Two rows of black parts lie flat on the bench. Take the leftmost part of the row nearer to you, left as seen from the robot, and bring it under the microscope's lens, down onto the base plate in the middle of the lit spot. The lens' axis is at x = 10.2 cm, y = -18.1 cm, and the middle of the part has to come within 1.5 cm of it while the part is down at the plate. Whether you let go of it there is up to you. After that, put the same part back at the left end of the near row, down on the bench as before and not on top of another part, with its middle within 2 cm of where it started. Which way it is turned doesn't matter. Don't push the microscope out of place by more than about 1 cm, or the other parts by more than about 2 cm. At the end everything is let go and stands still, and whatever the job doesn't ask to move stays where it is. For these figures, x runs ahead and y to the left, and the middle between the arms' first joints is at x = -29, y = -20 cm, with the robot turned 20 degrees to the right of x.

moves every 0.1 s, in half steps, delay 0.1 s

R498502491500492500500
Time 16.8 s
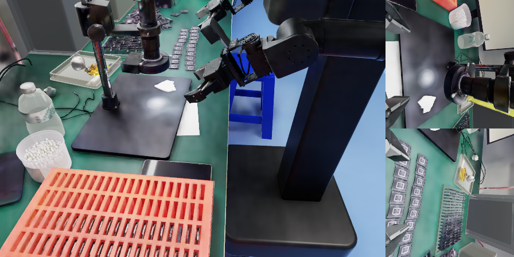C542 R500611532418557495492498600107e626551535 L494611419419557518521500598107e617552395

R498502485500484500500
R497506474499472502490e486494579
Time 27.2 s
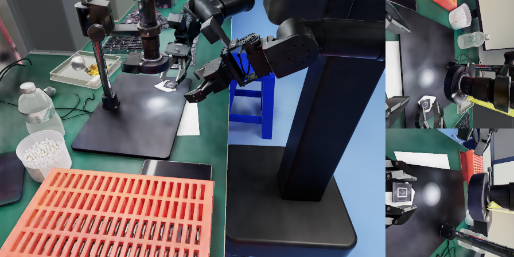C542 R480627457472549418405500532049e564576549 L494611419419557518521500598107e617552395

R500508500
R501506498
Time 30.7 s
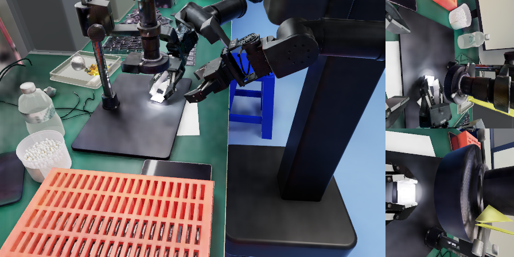C542 R472629438463550422409500543038e553578536 L494611419419557518521500598107e617552395

R496500486e480496503
R496498493e481496509
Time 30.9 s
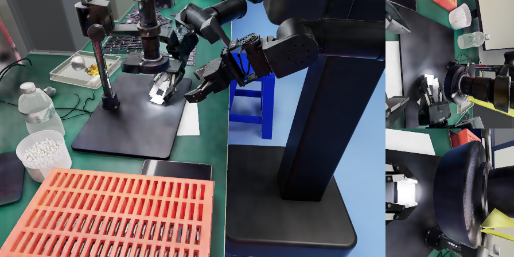C542 R472630437463550422410500543038e553578536 L494611419419557518521500598107e617552395

R494496500
R496498501
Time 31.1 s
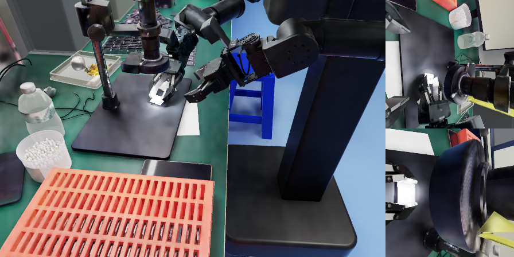C542 R472630436463550422410500543038e551577536 L494611419419557518521500598107e617552395

hold
hold
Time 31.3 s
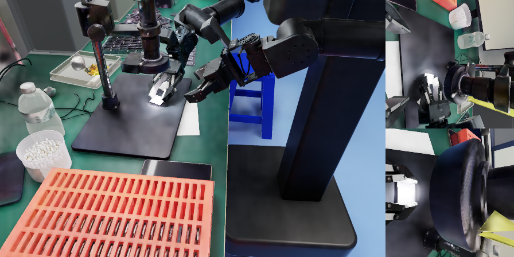C542 R472630436463550422410500543038e551577536 L494611419419557518521500598107e617552395

R498500499
R500506500
R500508500
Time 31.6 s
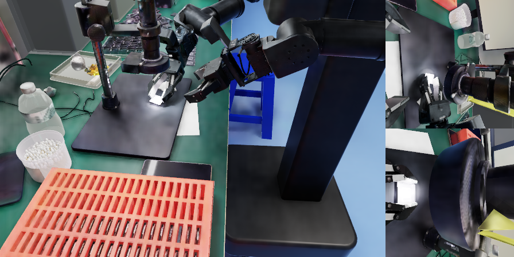C542 R471630436462550422410500543038e551577536 L494611419419557518521500598107e617552395

R501508498
R501506498e485494510
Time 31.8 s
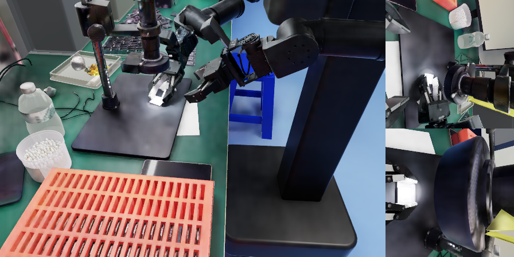C542 R471631437462550422410499543038e550577536 L494611419419557518521500598107e617552395

R500500500
R500500500500500500490
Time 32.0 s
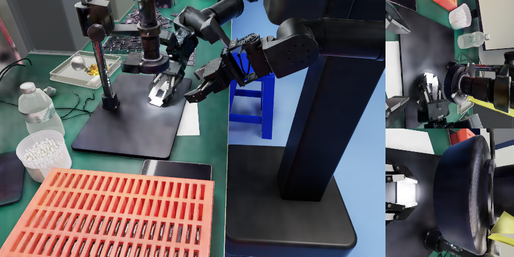C542 R471631436462549422410500544038e549577537 L494611419419557518521500598107e617552395

hold
hold
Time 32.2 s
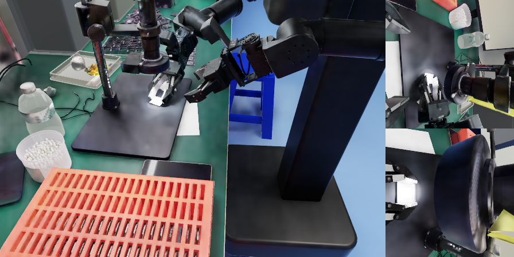C542 R471631436462550422410500543038e549577538 L494611419419557518521500598107e617552395

hold
R507486512
R513472527
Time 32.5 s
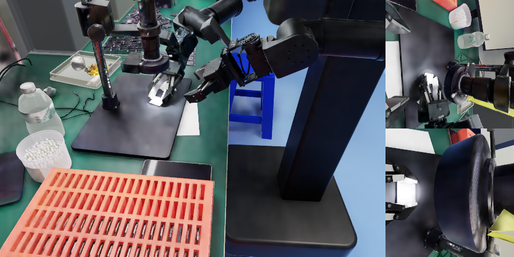C542 R471630436462549422410500544038e549577538 L494611419419557518521500598107e617552395

R521476550500492500490
R527484564500488500490
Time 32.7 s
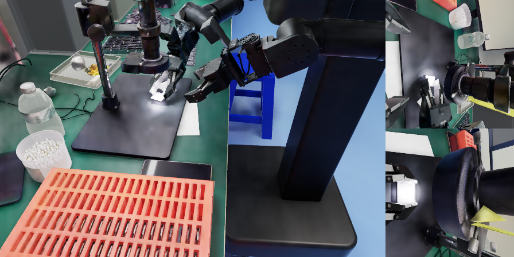C542 R473627439463549421409500543038e550576542 L494611419419557518521500598107e617552395

R527490574502488501490
R520492547502492501490
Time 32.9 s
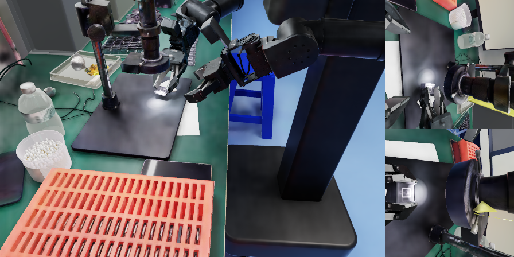C542 R476626446467549419408501538038e552575548 L494611419419557518521500598107e617552395

R520496547502492501490
R528494556500488500490
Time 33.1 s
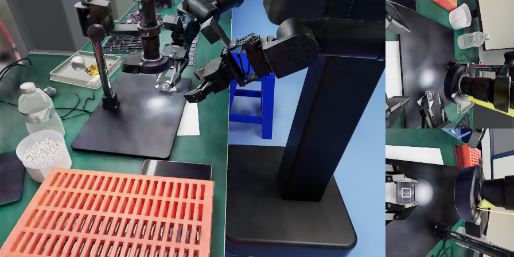C542 R478625450469549419407500536038e553573553 L494611419419557518521500598107e617552395

R528498575502488501490
R519500551502492501490
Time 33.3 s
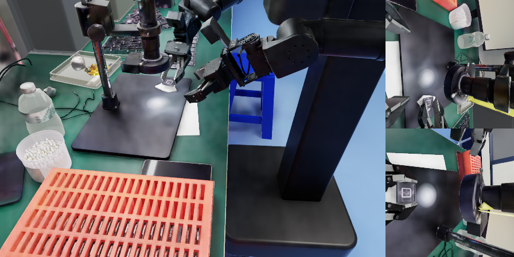C542 R481624456473549417405500531038e554572558 L494611419419557518521500598107e617552395

R519502549500492500490
R528498556500488500490
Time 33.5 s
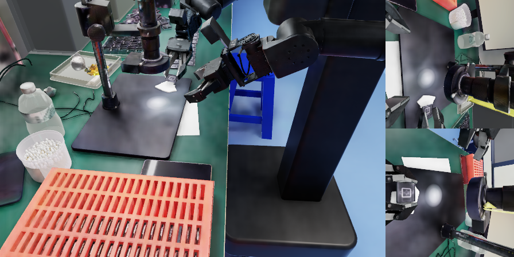C542 R483624461475549417404500528038e556569563 L494611419419557518521500598107e617552395

R530504575502488499490
R519500549502492501490
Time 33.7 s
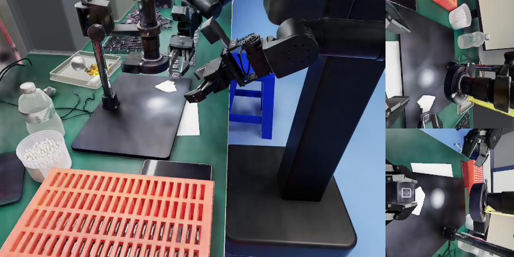C542 R485624467479549415403500524038e557567567 L494611419419557518521500598107e617552395

R519506549502492501490
R528504556500488500490
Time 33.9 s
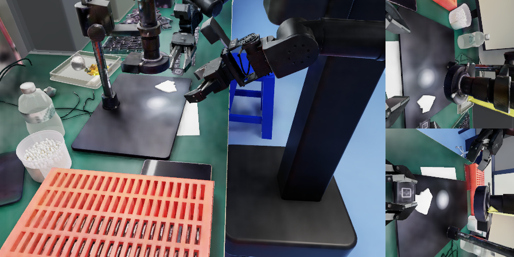C542 R487624472482549415402500521038e558565571 L494611419419557518521500598107e617552395

R528512575502488499490
R519508551502492499490
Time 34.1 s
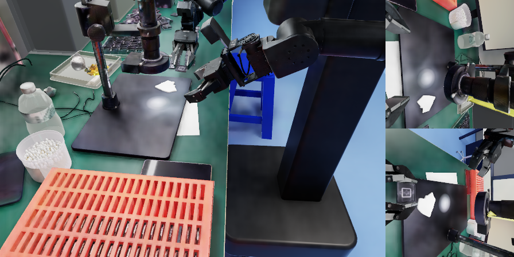C542 R490624477486549414401500516038e559562574 L494611419419557518521500598107e617552395

R518516547502492501490
R522518546500490500490
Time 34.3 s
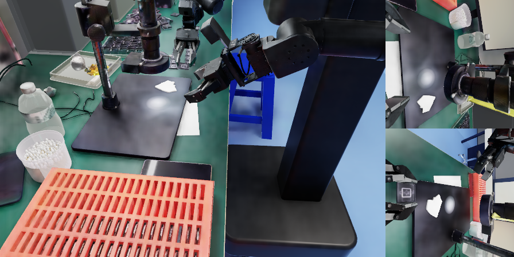C542 R492625482488549414401500514038e560560577 L494611419419557518521500598107e617552395

R521526552502494499490
R516518540502494501490
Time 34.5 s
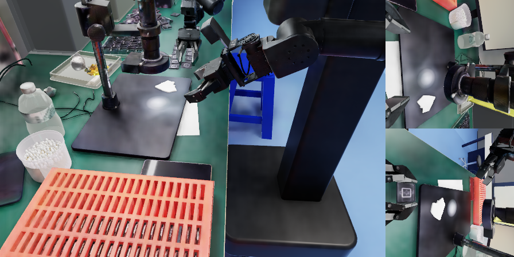C542 R494627487491549413401500510038e561559578 L494611419419557518521500598107e617552395

R514516531
R508510521
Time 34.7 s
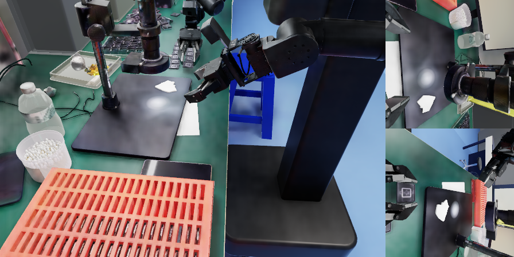C542 R495628490492549413400500509038e561558579 L494611419419557518521500598107e617552395

R507514512
R504516509
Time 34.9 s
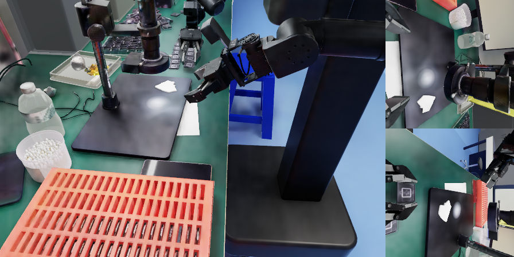C542 R496629492493549413400500508038e562558579 L494611419419557518521500598107e617552395

R504518507
R504514501
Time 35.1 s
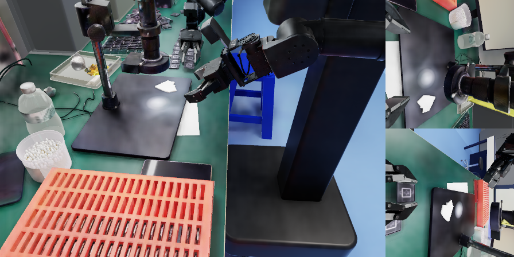C542 R496631493492550414400500509038e562558579 L494611419419557518521500598107e617552395

R506514502
R506514502
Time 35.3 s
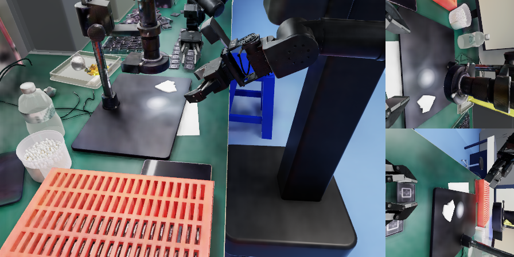C542 R496632493492550414400500509038e562559579 L494611419419557518521500598107e617552395

R505514504
R504508501
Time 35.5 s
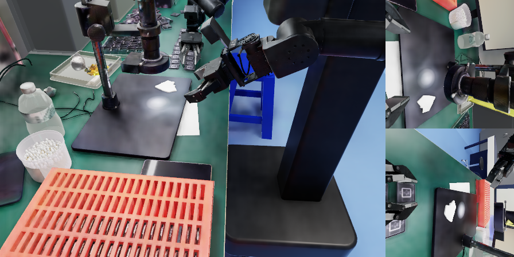C542 R496634494492550414400500509038e562559578 L494611419419557518521500598107e617552395

R502504499
R503502497
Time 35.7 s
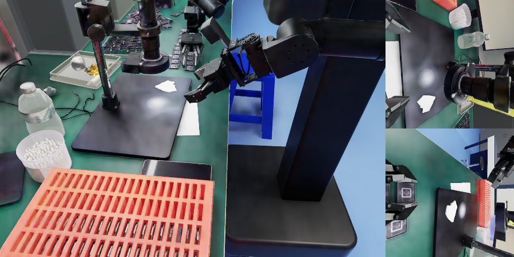C542 R496634494492550414400500509038e562559578 L494611419419557518521500598107e617552395

hold
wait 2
R502500499500498500517
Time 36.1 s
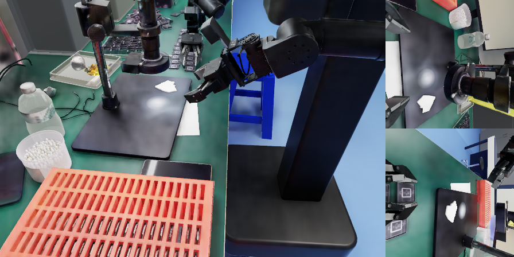C542 R497634494492550414400500509038e562559578 L494611419419557518521500598107e617552395

R502500501500498500517
R500500500500500500513
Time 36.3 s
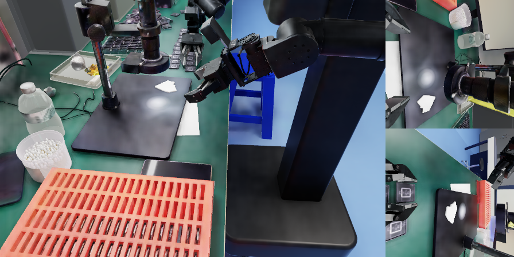C542 R497634494493550414400500508045e562560578 L494611419419557518521500598107e617552395

hold
hold
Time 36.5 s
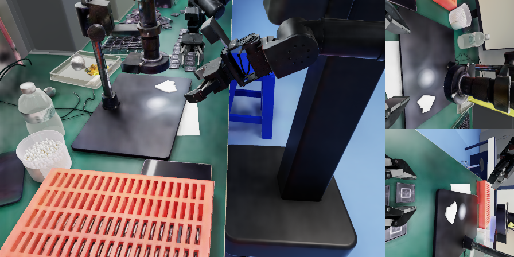C542 R497634494493550414400500508053e562560578 L494611419419557518521500598107e617552395

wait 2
R500484500
R500470500
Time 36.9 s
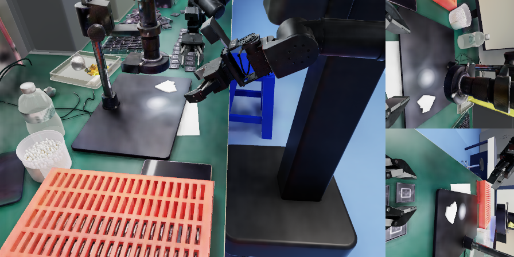C542 R497634493493550413400500508053e562559578 L494611419419557518521500598107e617552395

R501450513500500500505
R502440523500500500505
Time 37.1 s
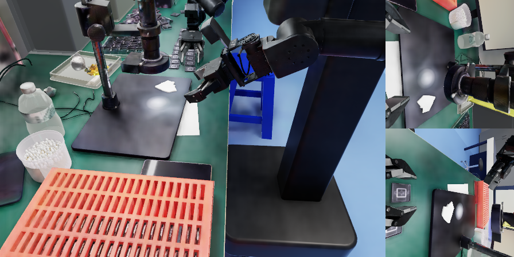C542 R497630493493549413400500508054e562557580 L494611419419557518521500598107e617552395

R501444532502500501509
R502454536502500501507
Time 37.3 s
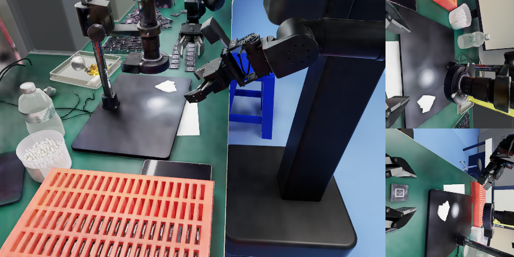C542 R497624495493549413400500508058e563554583 L494611419419557518521500598107e617552395

R504474524
R503492511
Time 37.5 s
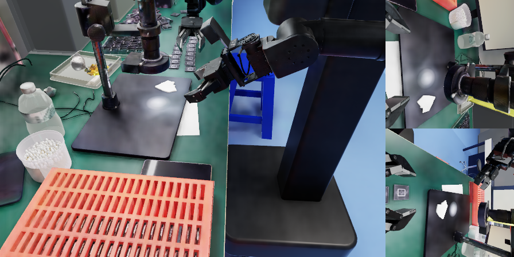C542 R497620498493550413400499508063e563550586 L494611419419557518521500598107e617552395

hold
hold
